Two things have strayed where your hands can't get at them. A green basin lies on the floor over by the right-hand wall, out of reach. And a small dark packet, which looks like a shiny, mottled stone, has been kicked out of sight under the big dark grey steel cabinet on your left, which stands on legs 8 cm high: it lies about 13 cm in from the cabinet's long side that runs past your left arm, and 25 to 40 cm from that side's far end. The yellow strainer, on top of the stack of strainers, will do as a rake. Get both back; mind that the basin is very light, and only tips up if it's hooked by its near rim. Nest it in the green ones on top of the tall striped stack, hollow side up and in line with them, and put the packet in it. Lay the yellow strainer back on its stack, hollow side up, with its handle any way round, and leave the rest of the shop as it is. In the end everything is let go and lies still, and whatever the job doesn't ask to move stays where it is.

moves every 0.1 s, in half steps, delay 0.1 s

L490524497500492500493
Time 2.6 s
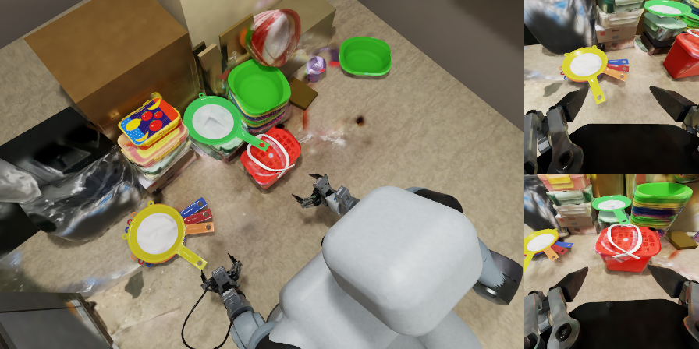C570 R532804350436556553565501576102e649731259 L457806281456558568584501554101e531731156

L481548495500482500493
L472582493500472497483
L465602493500464497486e496556550
L461612492500462497478e482562555
L467614494500466497485
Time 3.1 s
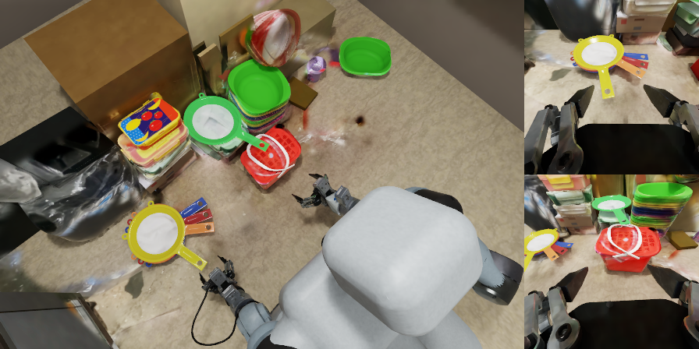C570 R532804350436556553565501576102e649731259 L449823279441558556569500573082e533739164

L474590494500472497486
L483566496500480497492e472534532
L490532500500490500495e465516505
L499510504
L503502502
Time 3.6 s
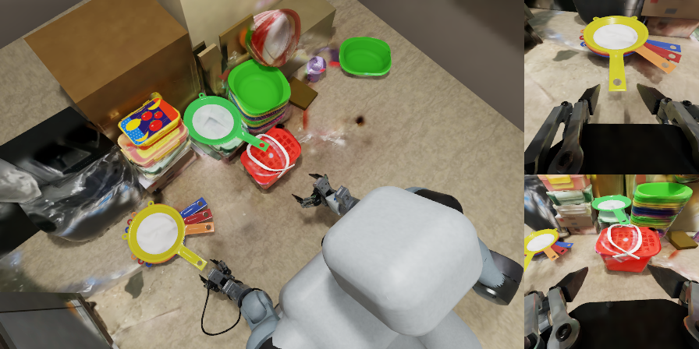C570 R532804350436556553565501576102e649731259 L443839278432559544554499584065e530749174

hold
hold
L484526513498500499500
L469554526500500497500
L464558530500500497490e432534528
L465552521498500499490e428528520
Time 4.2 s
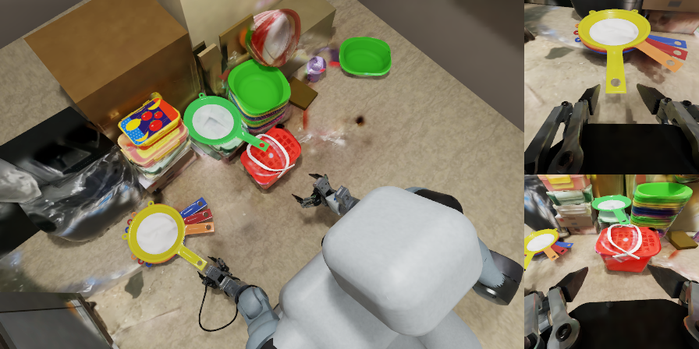C570 R532804350436556553565501576102e649731259 L440845281433560544554499584063e526752178

L482528513499502502460
L498512506500500500460
L503504500501500498460
L503502500501500498463
L503502500498500499463
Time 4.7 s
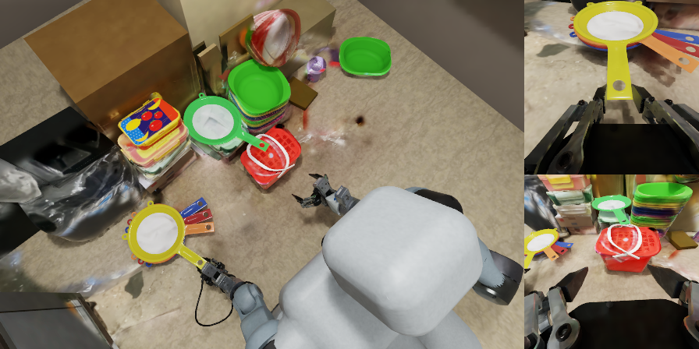C570 R532804350436556553565501576102e649731259 L436850283433560544554499584038e519756180

L501502498498500499463
hold
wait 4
L501488498
L501472496
L497448482502494501490
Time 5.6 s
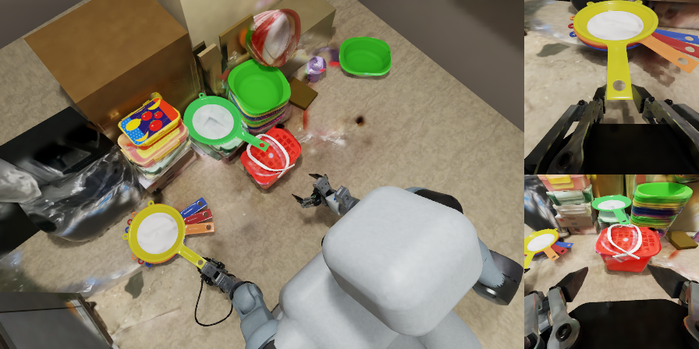C570 R532804350436556553565501576102e649731259 L437849283434561544554499584038e519755179

L488432470502488501490e493476461
L477452439500468500490e503482474
L473478415498454499490
L476498402498448496490
L468498393497444498490
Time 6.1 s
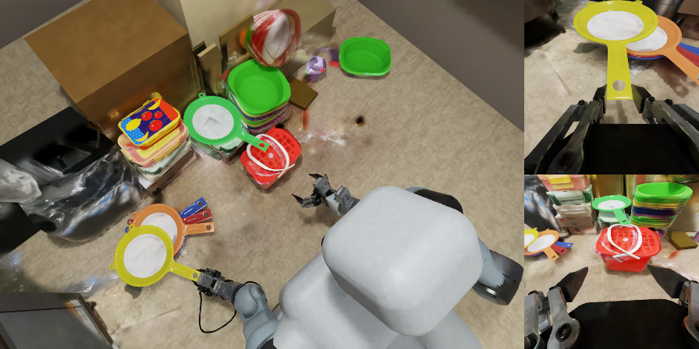C570 R532804350436556553565501576102e649731259 L433841267426563524531500595038e522752175

L471496418498456499490e493504505
L478496444500470500490e465502490
L484490482500488503490
L496496502
L499496504
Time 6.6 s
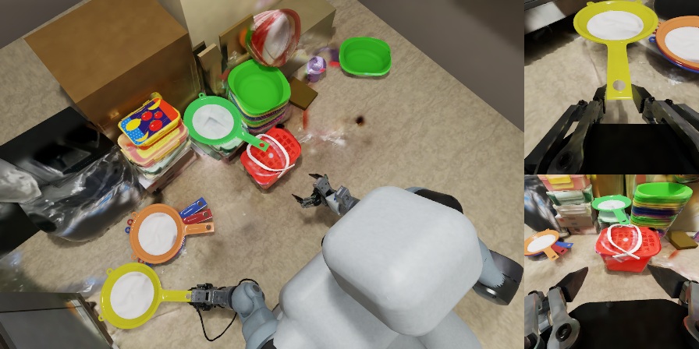C570 R532804350436556553565501576102e649731259 L428841251424565501503502600038e523753177

L498496503
L498496503
L498496503
L498496503
L498496503
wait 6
L516500487502490497490
L531500474502480494490
L553500456504466488490e514496498
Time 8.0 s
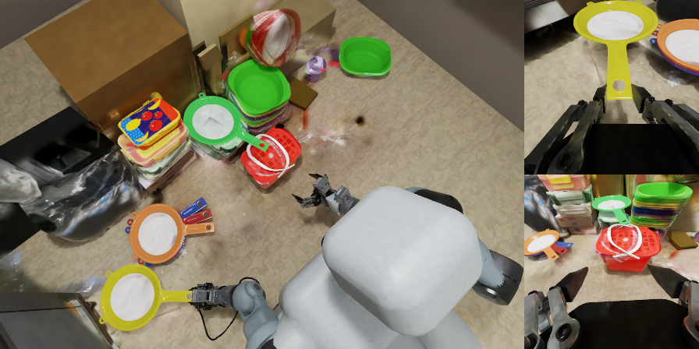C570 R532804350436556553565501576102e649731259 L430841250424565498498500600038e525753178

L565498444507458485490e514494496
L568496450504460485490
L571498446504456485490
L560500431506454487490e518490494
L553500417506454487490e499486476
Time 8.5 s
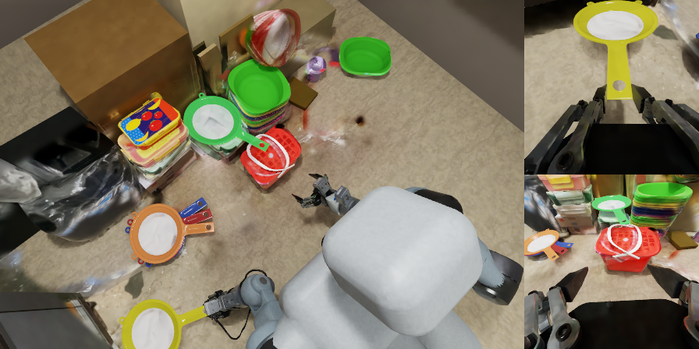C570 R532804350436556553565501576102e649731259 L447841236439575474459499591038e533752180

L523500403503464490490
L500504390501468493490
L468504380497478500490e473472448
L450506389498488503490e455472441
L438512395493494505490
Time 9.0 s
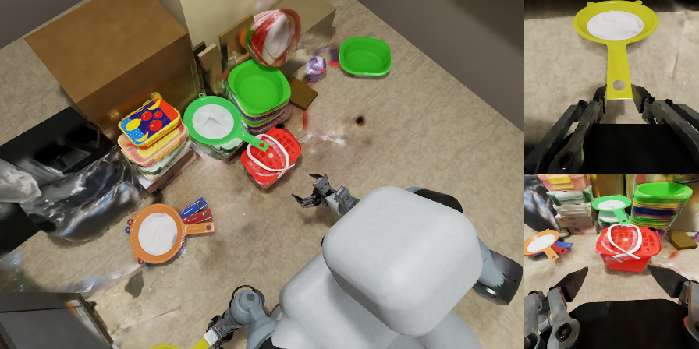C570 R532804350436556553565501576102e649731259 L448843211454580461435500576038e531747172

L439520397491494505490
L435528405489496507490
L433532411490496510490e457500486
L431538420488496511490e453508495
L429540423487500510490
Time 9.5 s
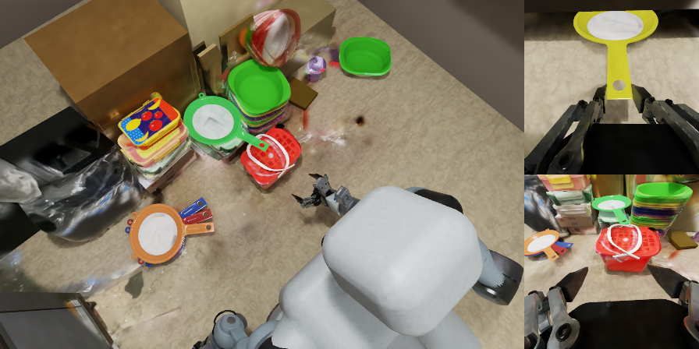C570 R532804350436556553565501576102e649731259 L432849189450573454432500574038e521745166

L431540430488500508490
L430534431490498510490
L428524440492498507490
L430518444493498505490
L424512467495502503490
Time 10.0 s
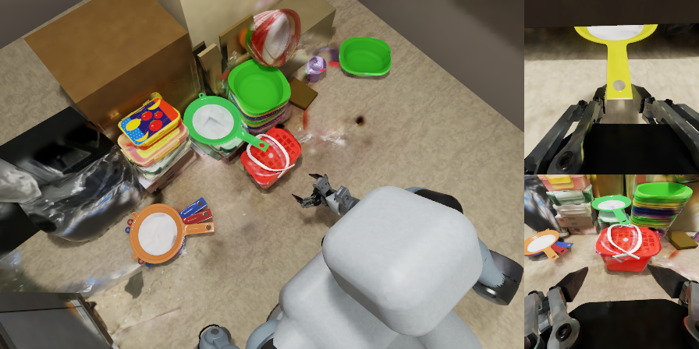C570 R532804350436556553565501576102e649731259 L414857175445566449432500574038e511749169

L428510488496504502490
L431502519499508502490
L442502541500512500490
L445502553500514500490
L445500553500512500490
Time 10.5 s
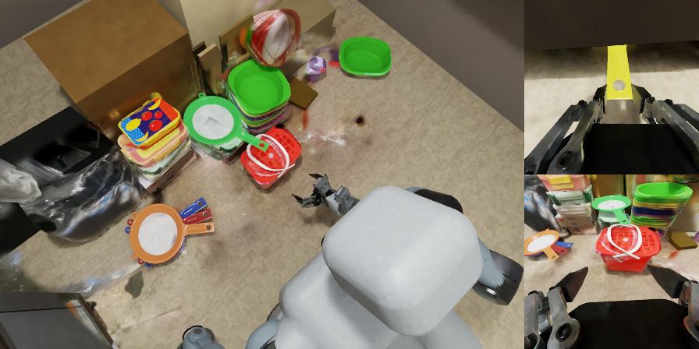C570 R532804350436556553565501576102e649731259 L398859178440564452438501578038e501752174

L444500555500514500490e472514529
L444498555499516502490e474514530
L456502552500524500490
L463502553500536500490
L491500547498538499490
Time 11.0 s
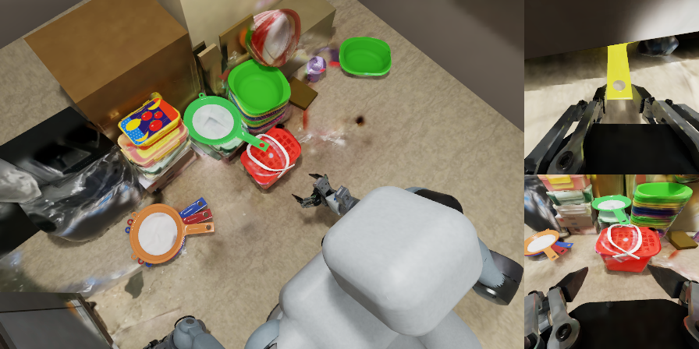C570 R532804350436556553565501576102e649731259 L384858194432564464453500588038e495754178

L519502546497538498490
L542504556498528499490
L552502560500516500490
L557502566501508498490
L560504566501506498490
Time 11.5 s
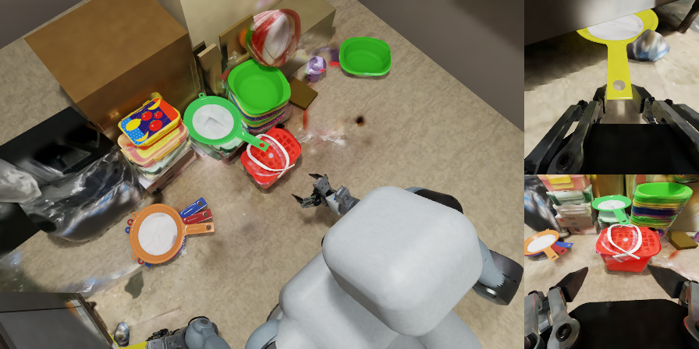C570 R532804350436556553565501576102e649731259 L391858208425563480475501597038e497752174

L559502567
L563504565
L562502570e538522530
L561500574501498498490e535522536
L561502571
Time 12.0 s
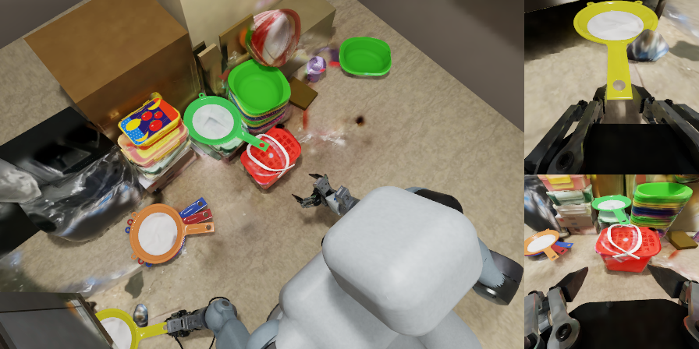C570 R532804350436556553565501576102e649731259 L406859224425563481477501597038e505756179

L557500573
L561500571500498500490
L561502571
L546502557e497510523
L533504536e484506510
